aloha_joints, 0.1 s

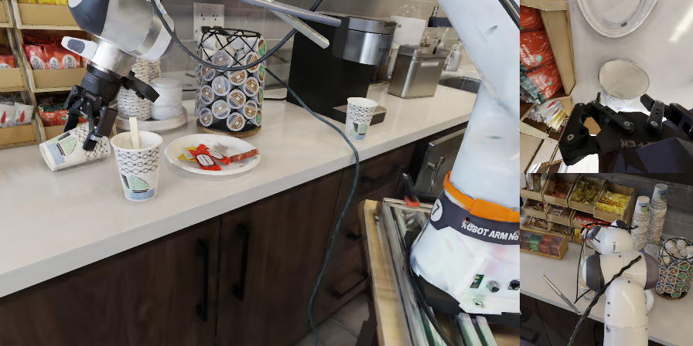R joints -17 43 7 -88 34 141 -100, 757 -88 52, 31 35 -89, -86 50 -10, 88. Camera 266 513 369, 13 -88 -46, -98 -20 9
[-0.293, 0.751, 0.114, -1.536, 0.601, 2.464, -1.744, 1.00]

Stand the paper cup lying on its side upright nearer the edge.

[-0.294, 0.754, 0.119, -1.538, 0.605, 2.489, -1.749, 1.00]
